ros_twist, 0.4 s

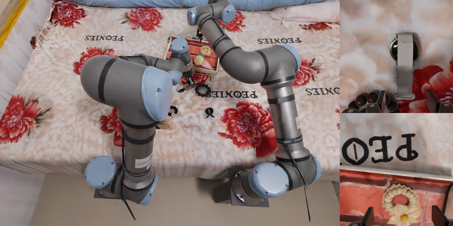R 834 -140 67, -4 0 -100, -6 -100 0, 79. L 534 -36 41, 10 -23 -97, 91 41 -1, 58. Camera -124 43 932, 46 2 -89, 5 -100 0

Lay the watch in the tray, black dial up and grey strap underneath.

right_twist: {linear: {x: 0.000, y: 0.000, z: 0.000}, angular: {x: 0.00, y: 0.00, z: 0.00}}
right_gripper: {position: 0.079}
left_twist: {linear: {x: -0.001, y: 0.000, z: -0.001}, angular: {x: 0.00, y: 0.00, z: 0.01}}
left_gripper: {position: 0.018}
